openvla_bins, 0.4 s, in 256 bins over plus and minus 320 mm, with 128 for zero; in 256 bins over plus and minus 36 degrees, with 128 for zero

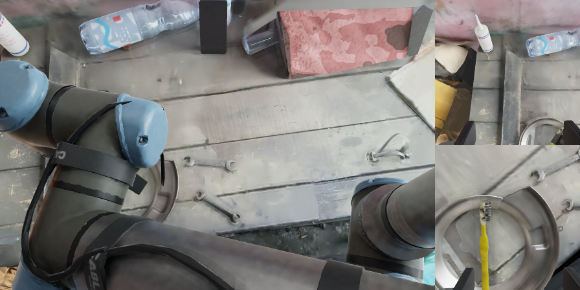R -186 60 619, 12 36 92, 85 44 -28, 88. L -354 -80 350, -12 -20 97, 99 -14 9, 88. Camera 753, 0 -30 -95

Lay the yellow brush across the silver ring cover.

done
